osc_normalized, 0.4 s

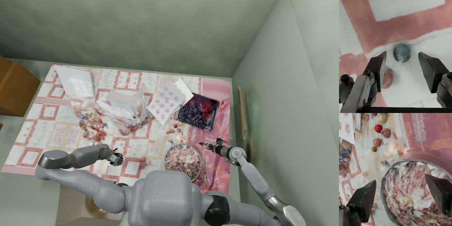R 369 -236 226, 33 54 -77, -17 -77 -61, 68. L 210 396 29, -8 -18 -98, -93 37 1, 43. Camera 64 6 1435, 41 2 -91, 10 -100 2

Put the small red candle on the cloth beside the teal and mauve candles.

[0.000, 0.000, 0.000, 0.000, 0.000, 0.000, -0.54, 0.230, -0.219, 0.370, -0.045, 0.011, 0.076, 0.03]
